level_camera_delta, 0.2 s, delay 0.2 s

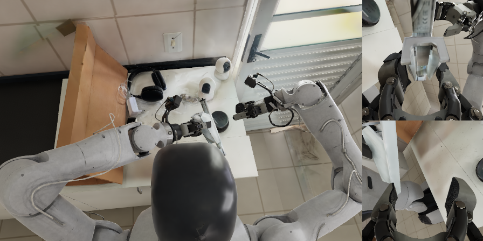R 188 838 433, -88 46 -8, 29 69 67, 78. L 66 809 375, 81 43 39, 53 -83 -19, 41. Camera 1107, -2 90 44, 100 2 0

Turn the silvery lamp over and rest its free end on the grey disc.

R510458466490499533497 L523472497522508475459
